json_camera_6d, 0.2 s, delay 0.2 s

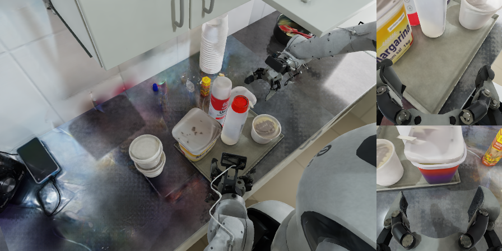R 260 -135 970, -74 67 2, -60 -69 41, 107. L 144 132 805, 17 -53 83, 98 16 -10, 120. Camera 820, 1 -52 -85
{"right": {"position": [0.260, -0.135, 0.970], "rotation": [-0.288, -0.289, -0.913, -0.602, -0.687, 0.407], "gripper": 0.107}, "left": {"position": [0.144, 0.132, 0.805], "rotation": [0.076, -0.830, -0.552, 0.982, 0.157, -0.102], "gripper": 0.120}}

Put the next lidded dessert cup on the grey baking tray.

{"right": {"position": [0.260, -0.135, 0.970], "rotation": [-0.288, -0.289, -0.913, -0.602, -0.687, 0.407], "gripper": 0.108}, "left": {"position": [0.042, 0.132, 0.761], "rotation": [-0.006, -0.868, -0.497, 0.999, -0.022, 0.026], "gripper": 0.120}}
